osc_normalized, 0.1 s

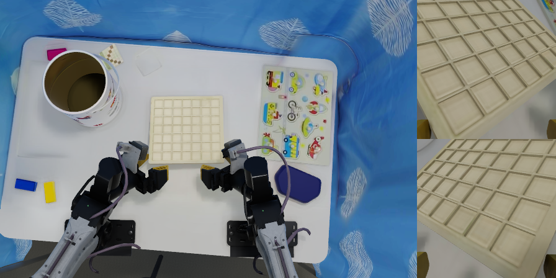R 194 -99 77, 50 63 -59, 42 -77 -47, 76. L 191 70 79, 48 -66 -58, -44 -75 50, 76. Camera 81 -79 1364, 14 0 -99, 1 -100 0

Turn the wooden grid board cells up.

[0.004, -0.002, -0.033, -0.004, 0.013, 0.000, -0.59, 0.005, -0.001, -0.035, 0.000, 0.007, 0.001, -0.60]
